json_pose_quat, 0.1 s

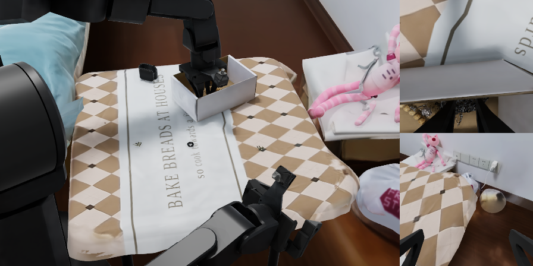R 436 -280 70, 92 0 -39, 0 -100 1, 99. L 566 136 30, -4 -13 -99, -98 20 1, 23. Camera -76 -633 764, 48 59 -65, 77 -63 0
{"right": {"position": [0.436, -0.280, 0.070], "rotation": [0.003, 0.833, 0.002, 0.554], "gripper": 0.099}, "left": {"position": [0.566, 0.136, 0.030], "rotation": [0.057, 0.630, -0.773, 0.038], "gripper": 0.023}}

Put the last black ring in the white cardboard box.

{"left": {"position": [0.569, 0.134, 0.034], "rotation": [0.055, 0.631, -0.772, 0.044], "gripper": 0.025}}
